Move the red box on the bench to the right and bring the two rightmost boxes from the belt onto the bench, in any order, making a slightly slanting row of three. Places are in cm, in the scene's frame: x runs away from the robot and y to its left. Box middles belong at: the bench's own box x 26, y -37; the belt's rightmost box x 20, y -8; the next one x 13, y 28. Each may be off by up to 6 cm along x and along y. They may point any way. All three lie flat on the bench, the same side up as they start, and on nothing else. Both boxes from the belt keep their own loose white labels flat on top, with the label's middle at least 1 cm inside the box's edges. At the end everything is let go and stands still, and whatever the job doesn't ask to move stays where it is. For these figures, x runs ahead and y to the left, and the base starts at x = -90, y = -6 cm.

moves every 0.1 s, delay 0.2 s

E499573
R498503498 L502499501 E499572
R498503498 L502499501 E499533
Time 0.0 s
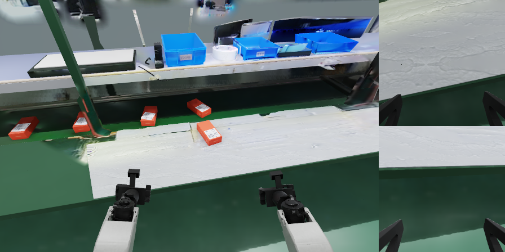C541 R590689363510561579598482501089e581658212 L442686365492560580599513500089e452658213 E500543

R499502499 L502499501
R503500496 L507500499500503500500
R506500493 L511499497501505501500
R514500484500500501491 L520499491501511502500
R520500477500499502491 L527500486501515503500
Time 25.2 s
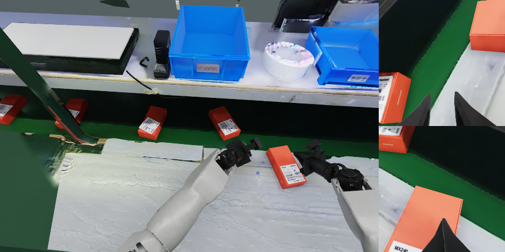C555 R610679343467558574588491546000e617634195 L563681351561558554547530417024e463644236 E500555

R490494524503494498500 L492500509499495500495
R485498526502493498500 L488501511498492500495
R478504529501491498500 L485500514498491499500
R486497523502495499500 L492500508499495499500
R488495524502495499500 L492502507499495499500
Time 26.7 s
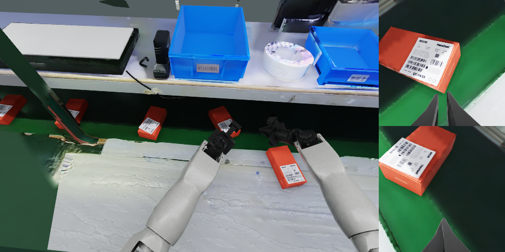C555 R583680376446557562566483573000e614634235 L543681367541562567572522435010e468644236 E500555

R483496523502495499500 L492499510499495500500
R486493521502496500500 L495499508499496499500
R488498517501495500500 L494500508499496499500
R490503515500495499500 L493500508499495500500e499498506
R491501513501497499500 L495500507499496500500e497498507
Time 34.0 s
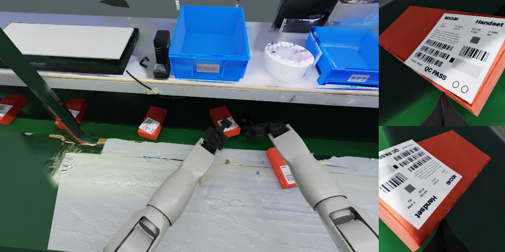C555 R562692389440558555554478581000e600634253 L539694381535560572579523443000e466640249 E500555

R498499501 L508493500
R498499501 L508494500
R498499500 L507495500
R498501499 L507495500
R498500499 L507495500
R498500500 L507495500
R498500500 L507495500
R497499500 L506495500
R497500500 L506495500
R498500500 L506495500
R497500500 L506495500
R497500500 L506495500
R497500500 L506495500
R497500497500501500500 L505495498
R496500495500502500500 L504495497501503499500
R495500488500505500500 L502497491501506499500
R492504479499506500500 L498501486501508499500
R488505470499508500500 L493502481500510500500
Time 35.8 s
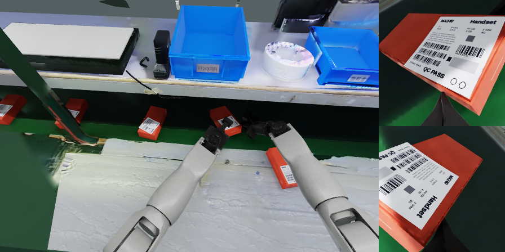C555 R563690389443557559558477578000e601635249 L540692380538558572577522440000e463640249 E500555

R487507464499509500500 L491503477500511500500
R485506459499510501500 L489503473500512500500
R483506457499511501500 L488503470501512500500
R485506467499507501500 L491503477501509500500
R485506467499506501500 L491503477500508501500
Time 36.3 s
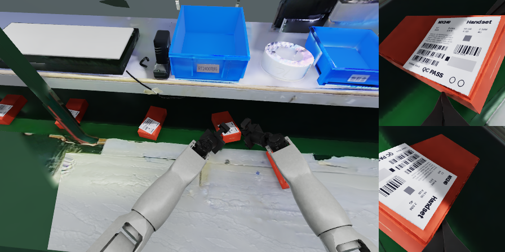C555 R561690375455557568571477566000e599640232 L536691370551558563565522427000e452641246 E500555

R486504464499507500500 L492501474500509500500
R488499472500506500500 L495498477501508499500
R483505466499505501500 L490504475500507500500
R484505463499506501500 L491504470500508500500
R487502470500505501500 L495502473500507500500
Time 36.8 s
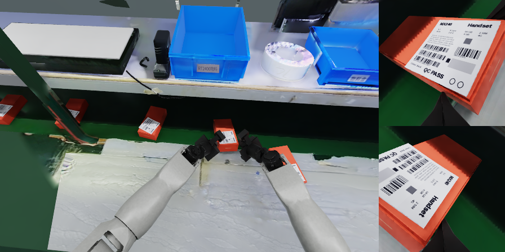C555 R557690363463557573578477558000e596644216 L532691362558558557556522420000e441641242 E500555

R485504467499504501500 L492504472500506500500
R485504464498505500500 L492503469500507500500
R487500473500504500500 L495502473500506499500
R485502470500503501500 L492505471499505500500
R485503465499504501500 L493504467499505500500
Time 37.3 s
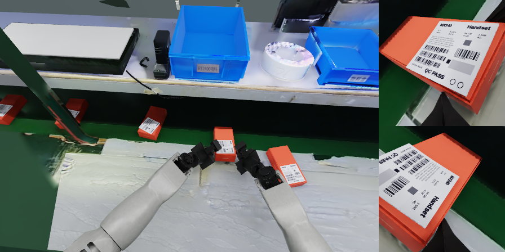C555 R553690348471557577584476549000e590644201 L528691351564558551547523415000e431640236 E500555

R488500473499503501500 L495502472499505499500
R486504470499502501500 L493507470499505500500
R486507465499503500500 L493508465499505500500
R489504475 L495505472499503499500
R486508474499501501500 L493511472498503500500
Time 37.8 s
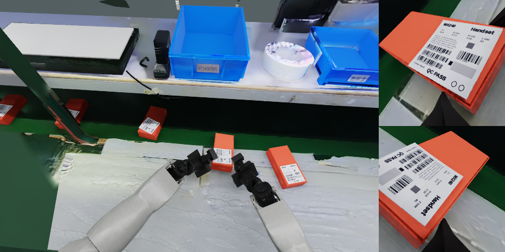C555 R549690335477557579588476542000e585643187 L525690339568557546540524412000e423638230 E500555

R487509474499501500500 L494512471499503500500
R489504477 L495509472500503500500
R489504479500501500500 L495510473499503500500
R491504485 L497509479
R493502491 L499507484
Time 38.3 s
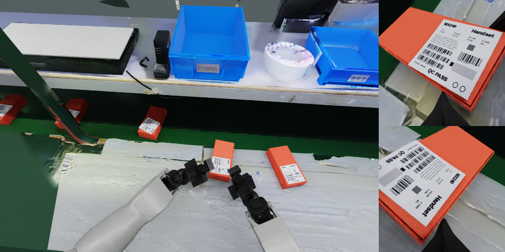C555 R545693323480558579589477540000e582641177 L521693330569557544537524410000e417637225 E500555

R495505496 L498510489
R498509497 L497513490
R502508496 L494512491
R505505496 L490512492
R512500495 L482507493497500501500
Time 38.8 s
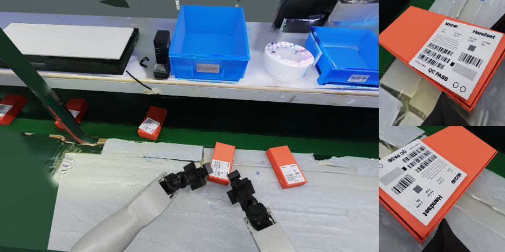C555 R545694321480557580589477539000e581640174 L521693329571556543536524410000e415636223 E500555

R521496495 L475502495497500502500
R525480496 L473487497498499502500
R527467498500502496500 L473473502500497503500e480490492
R525468500500503496500 L474476505500496504500e483492493
R521477500500502496500e517496497 L477485505499497505500
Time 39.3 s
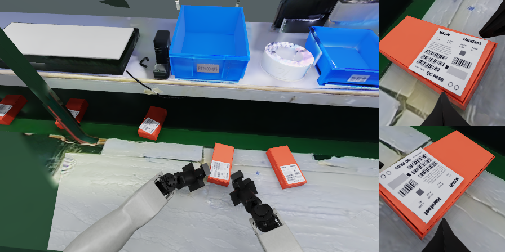C555 R546688319474556578589482542000e584639172 L520687325574554539533521408000e412634222 E500555

R517493500500502496500e513497499 L482500502498497505500
R516503500500502495500 L483508502499497504500
R515506500499503496500 L483511503499496504500
R514506500499503496500 L483512504499496504500
R514506501500503496500 L484512503499497504500
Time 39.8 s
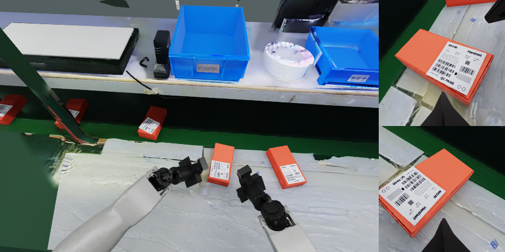C555 R549678319474556579588481543000e588637171 L517678326574554539533521408000e408633221 E500555

R514506501500503496500 L484512503499497504500
R510504500499502497500 L488509502499497503500
R507502500 L492506501
R505501501 L496503500
R503500501 L498501501
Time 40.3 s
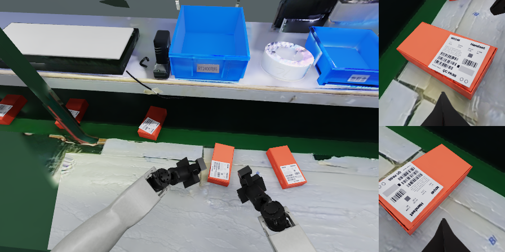C555 R551679319477557579589480541000e588637171 L514680326572556541535521409000e407632221 E500555

L499500502
hold
hold
hold
hold
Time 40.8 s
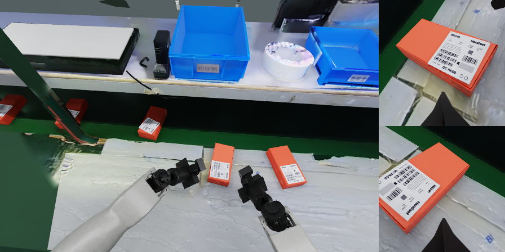C555 R551679319478557579589479540000e588638172 L514680326571557541535521409000e407632221 E500555

R495500504500498500500 L495500504
R489500508 L489500508
R479501515500496500500 L478500515500498500500
R469498522501493500500 L471500521500497500500
R474497520501494501500 L476499518
R477496521501495501500 L477499518501497500500
R473498521500495500500 L475499519500497500500
